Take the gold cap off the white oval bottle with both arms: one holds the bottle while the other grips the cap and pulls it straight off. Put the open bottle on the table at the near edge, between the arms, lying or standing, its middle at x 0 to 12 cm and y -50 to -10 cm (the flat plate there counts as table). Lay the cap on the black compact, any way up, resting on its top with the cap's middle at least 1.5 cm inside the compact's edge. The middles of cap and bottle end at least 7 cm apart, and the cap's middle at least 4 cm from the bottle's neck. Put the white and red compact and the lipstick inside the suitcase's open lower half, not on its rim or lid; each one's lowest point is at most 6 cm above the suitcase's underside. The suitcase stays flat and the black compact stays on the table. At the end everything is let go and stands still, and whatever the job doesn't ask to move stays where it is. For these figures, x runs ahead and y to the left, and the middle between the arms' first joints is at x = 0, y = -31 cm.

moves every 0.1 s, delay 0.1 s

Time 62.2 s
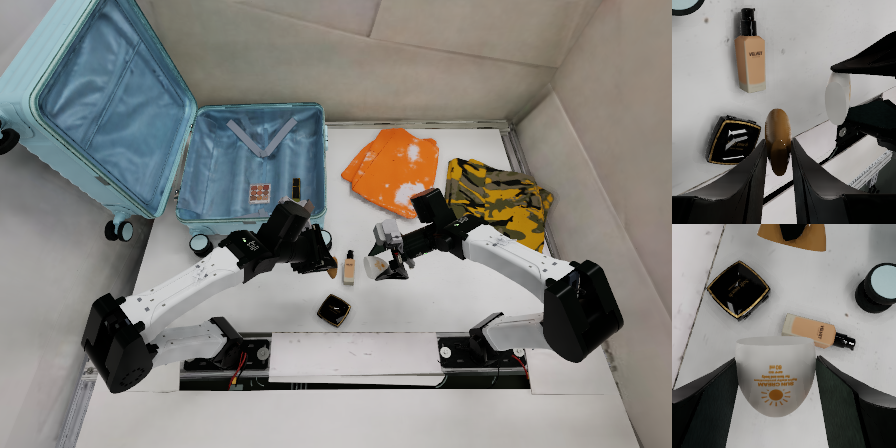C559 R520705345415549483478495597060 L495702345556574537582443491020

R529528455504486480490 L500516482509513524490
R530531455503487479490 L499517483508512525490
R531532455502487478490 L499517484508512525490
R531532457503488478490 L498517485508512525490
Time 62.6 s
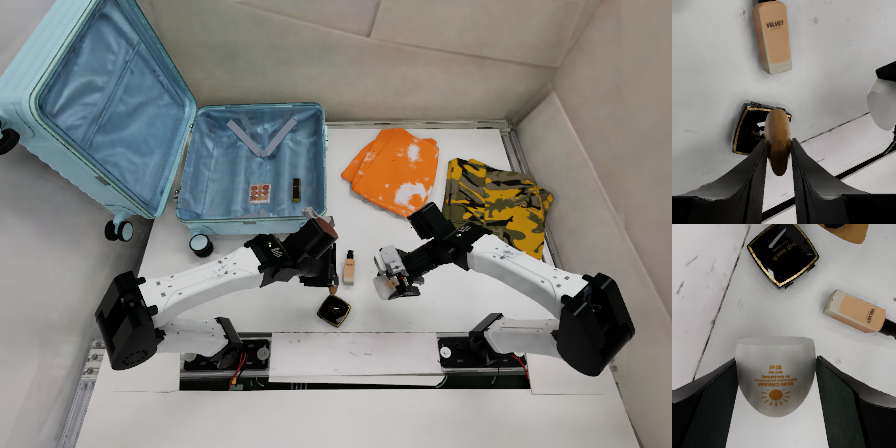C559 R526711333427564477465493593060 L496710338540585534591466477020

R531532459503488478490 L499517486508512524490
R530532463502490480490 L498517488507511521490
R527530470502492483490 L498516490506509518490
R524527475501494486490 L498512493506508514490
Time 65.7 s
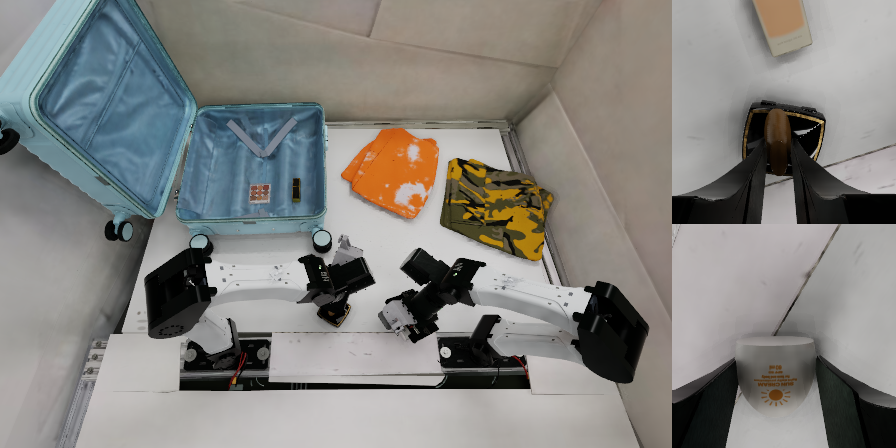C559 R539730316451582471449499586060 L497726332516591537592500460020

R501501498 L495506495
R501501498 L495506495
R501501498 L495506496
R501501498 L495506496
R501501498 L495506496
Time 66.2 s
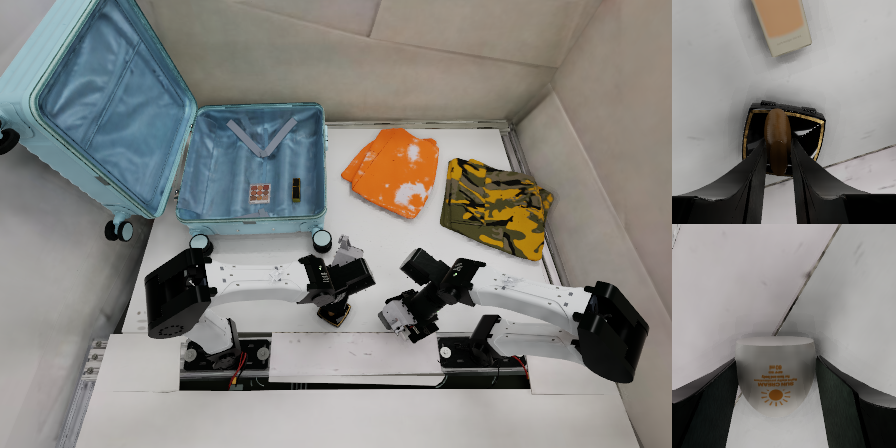C559 R539730316451582471449499586060 L497726332516591538591501460020

R501501498499499499520 L495506496499501502520
R501501498499499499520 L495506496499501502520
R501501498499499499517 L495505495499501502518
L498501496
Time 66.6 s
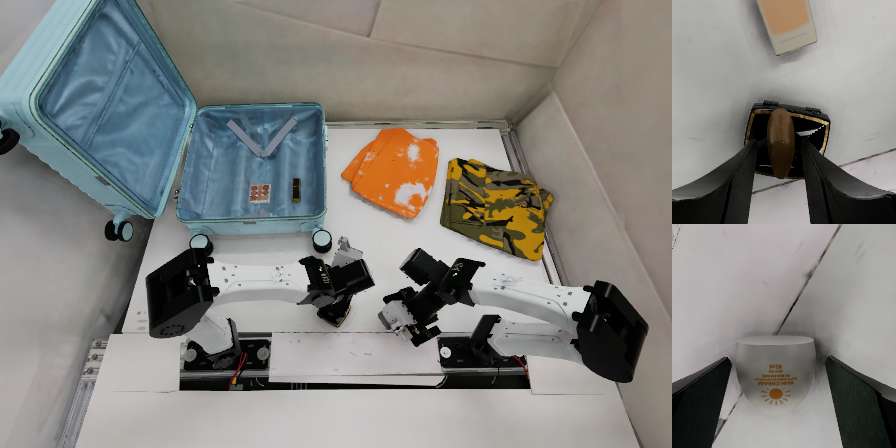C559 R539730316451582471449500586078 L496728332515591538591502460037

L498501496
L498501496
L497501496
R500488498 L497488496
R500475499 L497476497
R502453501 L494454497
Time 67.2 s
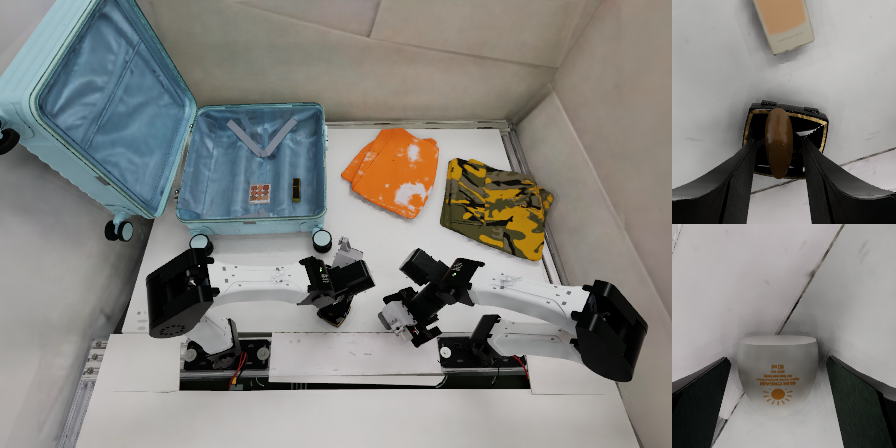C559 R540730316452583470449502586079 L496728331515591538591502459039

R501433505 L493432498
R508423507 L489415499
R518423506 L480410498
R521452501497500498500 L475440496
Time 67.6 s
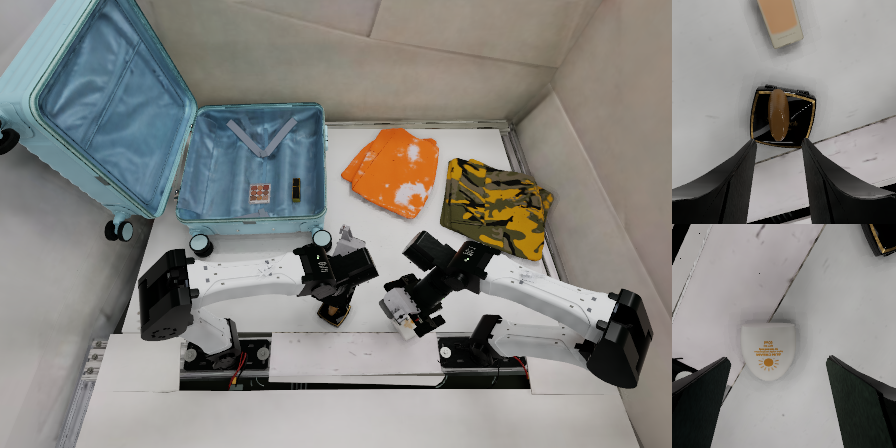C559 R538711319450582473449497586079 L497712332517591538591500459039

R518479494496498497500 L476470495498501504500
R514503489495497496500 L480495496497501505500
R508507491497498498500 L486503497497501504500
R505506494 L490502498
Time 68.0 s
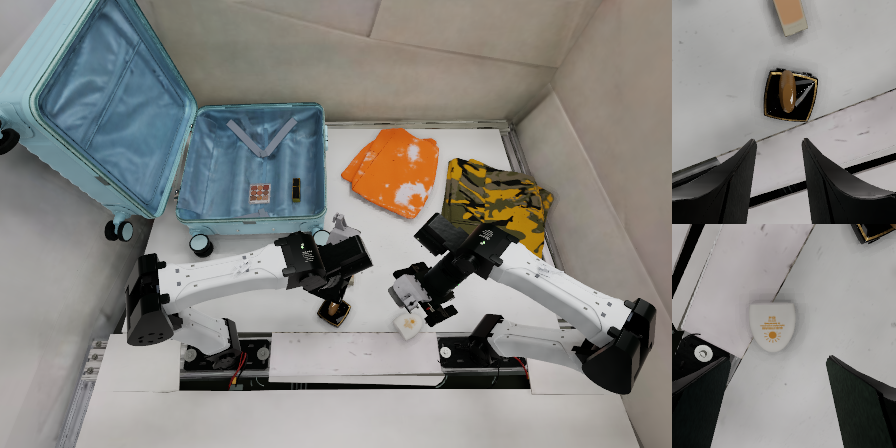C559 R542703319451583472450499586079 L494702331517591538591501458039

R503504496 L492501498
R501501498 L494498499
R501500498 L495496499
R501500498 L495496499
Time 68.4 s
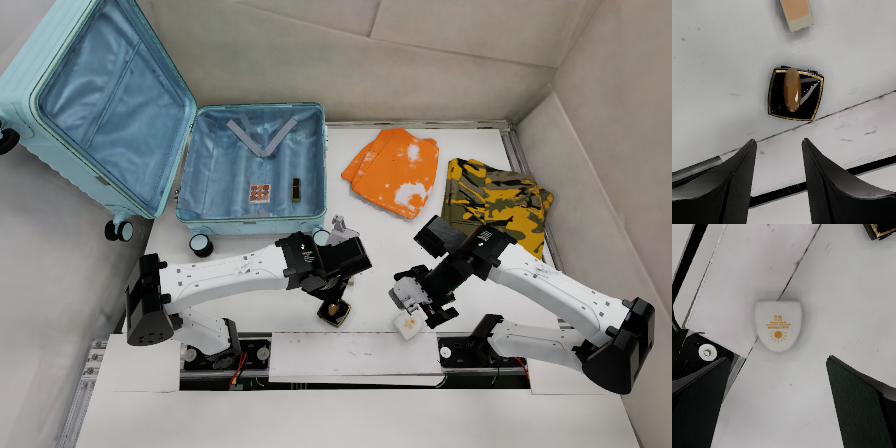C559 R543705319452583471449501586079 L493703331515591538591502458039

R501500498 L495496499
L495496499
L495496499
L496496499
L496496498
L498496498
L498496498
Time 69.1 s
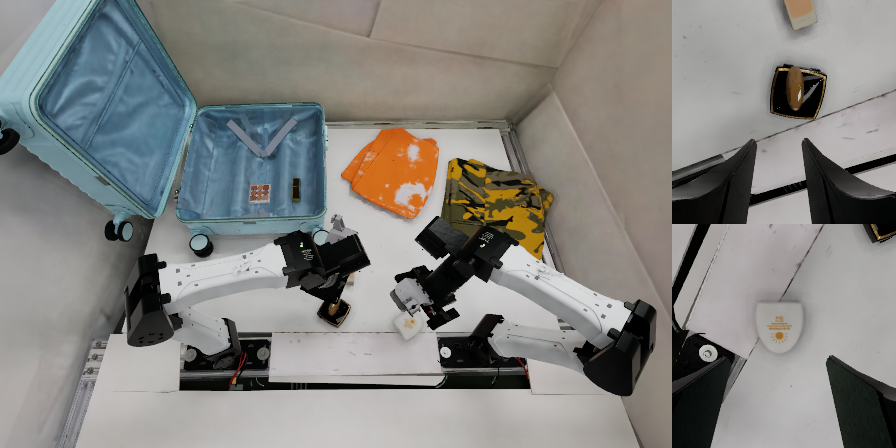C559 R543705318452582471449500586079 L492703331515592536591502458039

L499497499
L499497499
L499497499
L499497499
L499497499
L499497499
L499498499
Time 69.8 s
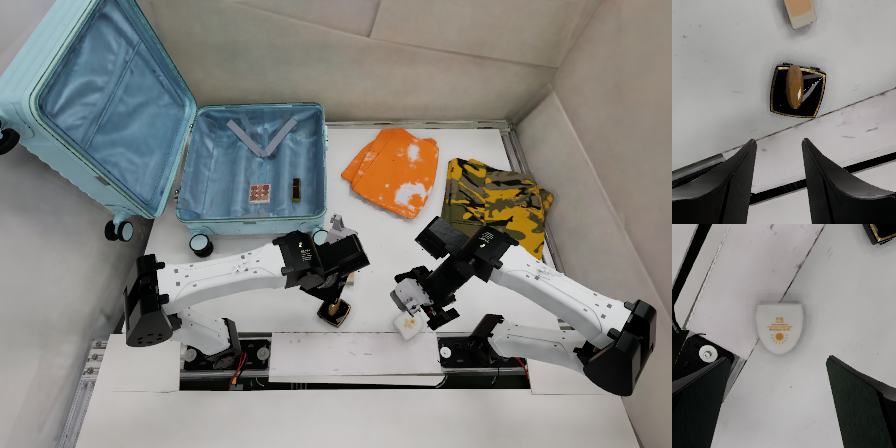C559 R543705318451582470448500586079 L492703331515592536591502458039

hold
hold
hold
hold
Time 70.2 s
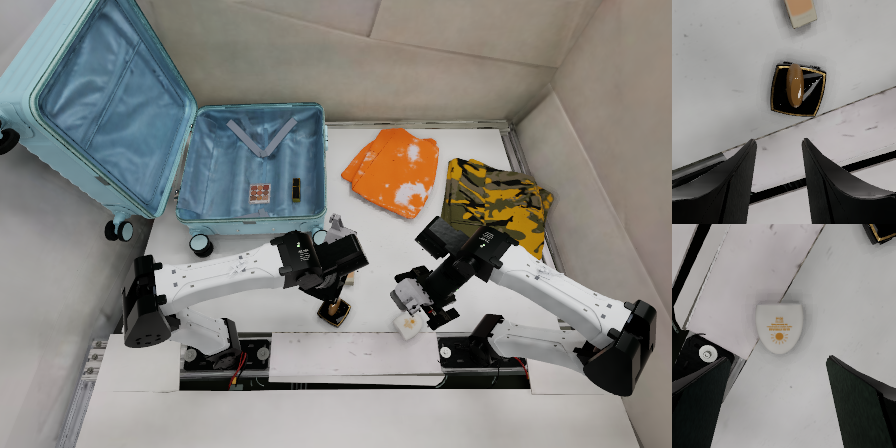C559 R543705318451582470448500586079 L491702330515592536591502458039

hold
hold
hold
hold
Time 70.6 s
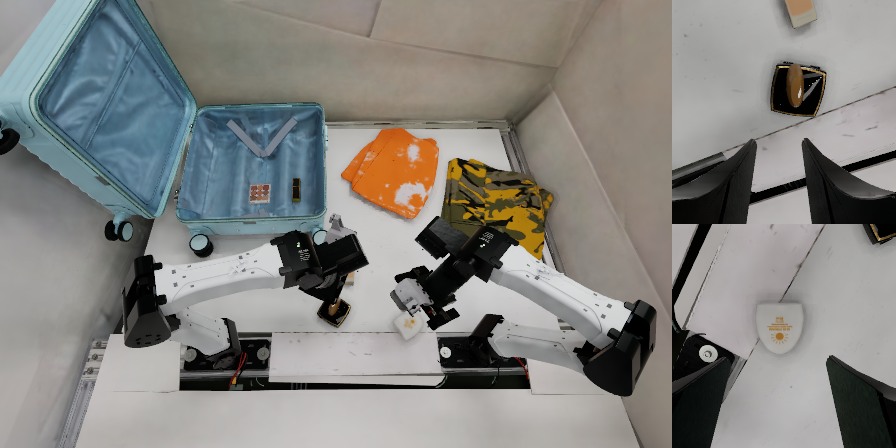C559 R543705318451582470448500586079 L491702330515592536591502458039

hold
hold
hold
hold
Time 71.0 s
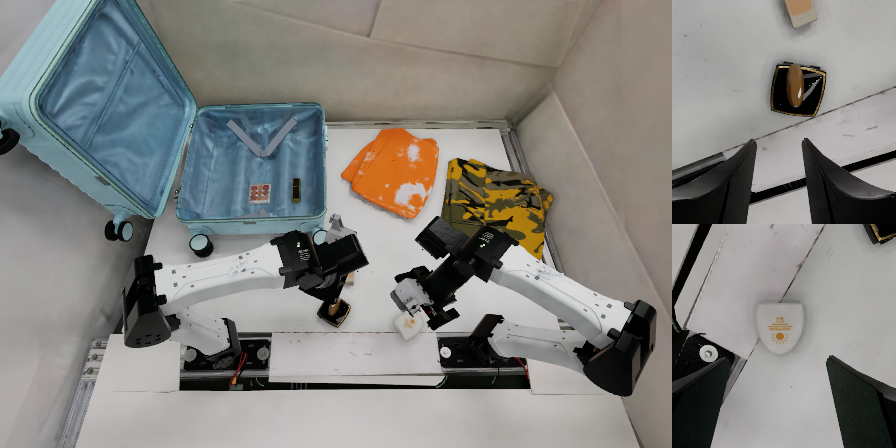C559 R543705318451582470448501586079 L491702330515592536591502458039

hold
hold
hold
hold
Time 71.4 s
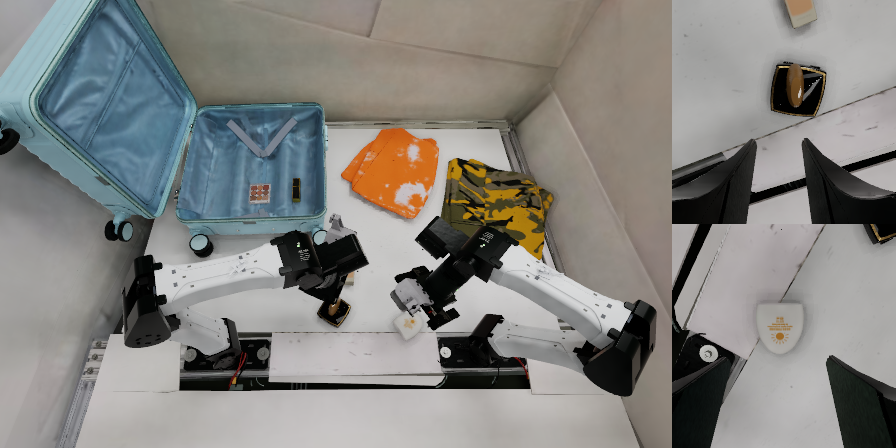C559 R543705318451582470448501586079 L491702330515592536591502458039

done
